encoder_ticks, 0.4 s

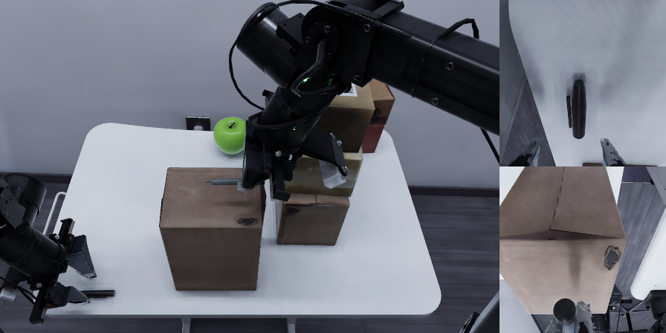R joints 47 95 93 -71 -13 138, 224 -17 270, -1 37 -93, -100 1 1, 9. L joints 3 85 26 -32 21 -86, 173 247 42, -2 -38 -93, 100 0 -2, 38. Camera -120 -4 698, 65 -3 -76, -2 -100 2
2580,3124,3102,1236,1895,3619,9,2086,3017,2347,1688,2291,1070,38

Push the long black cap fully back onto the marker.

2580,3124,3102,1236,1896,3619,0,2083,3059,2340,1739,2290,1067,38
